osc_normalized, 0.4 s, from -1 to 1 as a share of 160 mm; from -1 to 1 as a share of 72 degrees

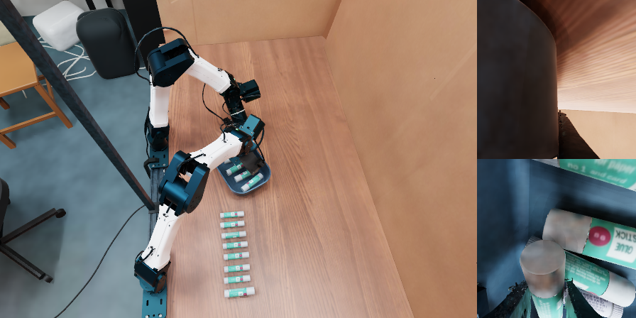R 302 177 46, -1 42 -91, -78 -57 -26, 22. L 342 208 58, 28 -70 -66, 87 47 -13, 4. Camera 242 -423 1034, 5 50 -87, 99 -10 -1

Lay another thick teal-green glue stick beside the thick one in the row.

[0.034, -0.014, 0.350, 0.043, -0.013, 0.000, 0.62, 0.000, 0.000, 0.000, 0.000, 0.000, 0.000, 1.00]
